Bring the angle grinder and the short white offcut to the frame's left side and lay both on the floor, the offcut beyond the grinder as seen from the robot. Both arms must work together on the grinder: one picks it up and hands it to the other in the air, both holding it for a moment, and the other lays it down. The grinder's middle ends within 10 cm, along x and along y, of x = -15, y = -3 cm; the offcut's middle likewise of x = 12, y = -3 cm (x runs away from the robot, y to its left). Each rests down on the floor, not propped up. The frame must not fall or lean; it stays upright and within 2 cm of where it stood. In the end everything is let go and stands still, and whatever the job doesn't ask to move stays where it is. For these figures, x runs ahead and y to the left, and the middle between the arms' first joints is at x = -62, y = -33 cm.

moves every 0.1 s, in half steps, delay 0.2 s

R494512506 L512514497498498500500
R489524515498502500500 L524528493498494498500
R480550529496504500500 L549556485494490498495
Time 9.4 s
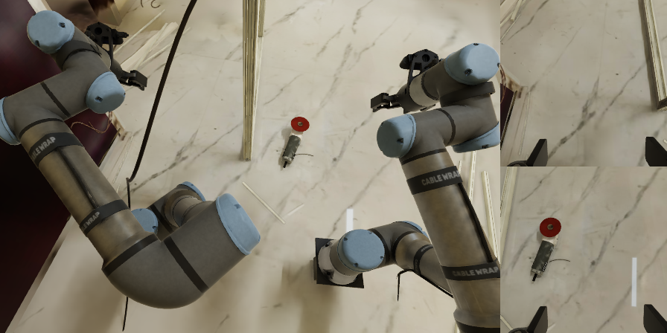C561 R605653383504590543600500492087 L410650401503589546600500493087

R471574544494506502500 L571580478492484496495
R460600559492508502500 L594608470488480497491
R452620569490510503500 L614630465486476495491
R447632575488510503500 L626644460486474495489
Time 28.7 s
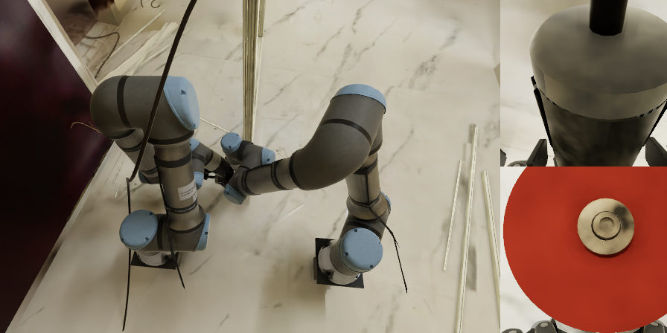C561 R504769378523597497491500400059 L495768380563578494509500600087

L508508498
L504504498
L504502498
hold
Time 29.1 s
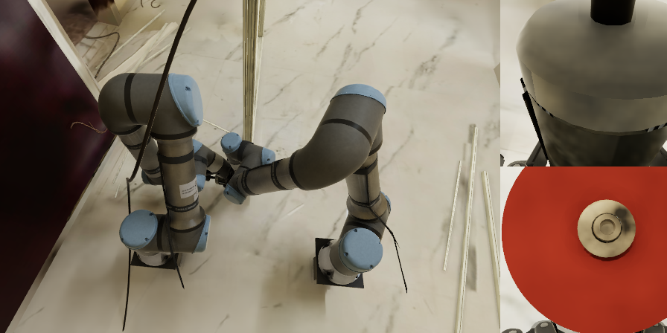C561 R504769378523597497491499400060 L497770380563578494509500600087

hold
hold
L502500498500500500460
L502500498500500500460
L502500498500500500460
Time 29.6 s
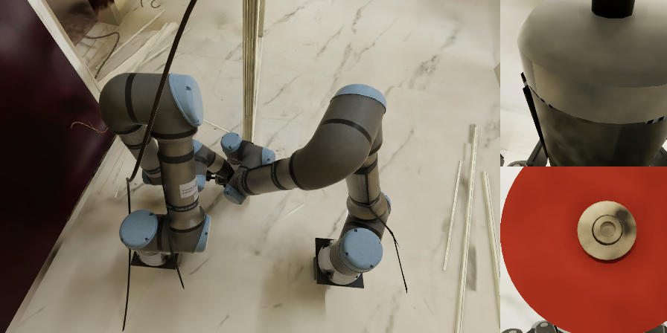C561 R504769378523597497491500400059 L497771380563578494509500600087

hold
L500500498500500500460
L500500500500500500460
L500498502502500500460
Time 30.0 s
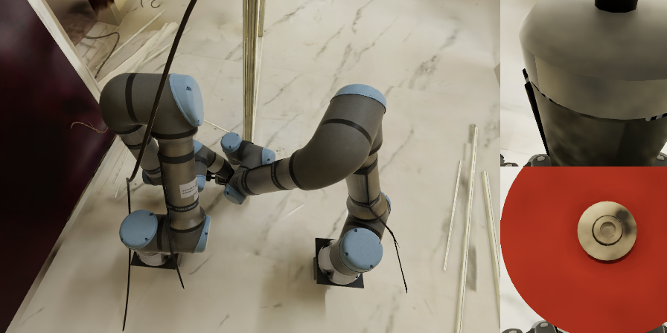C561 R504769379523597498491500400059 L497771379563578494509500600061

L500498502502500500460
L500498502502500500460
hold
hold
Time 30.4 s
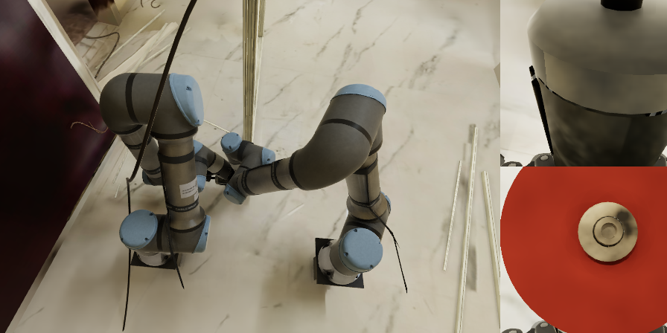C561 R504769379523597498491500400059 L497771379563578494509500600059

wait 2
L500496502
L500494502
L500494502
L500494502
L500494502
L500496502
L500496504
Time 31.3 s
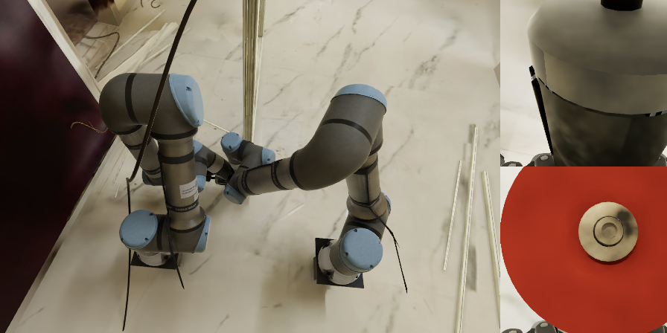C561 R504769379523597498491500400059 L497771379562578494509500600059

L500496504
L500496504
L502496504
R502502500500500500528 L502496504
R502502500500500500528 L502496504
R502502500500500500528 L500496504
R502502500500500500528 L500496504
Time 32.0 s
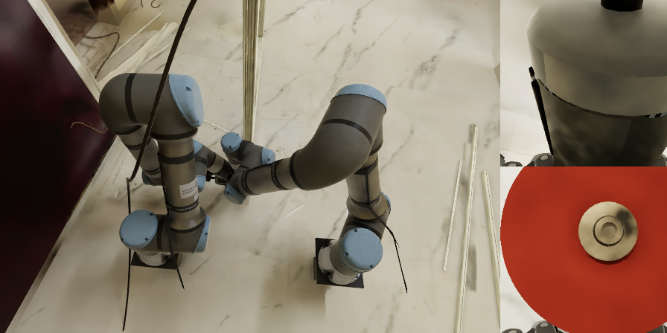C561 R504769379523597497491500400059 L497771379562578494509500600059

R502502500500500500526 L500496504
R504502500500500498510 L500496504
R504502498 L500496504
R504502500 L500496504
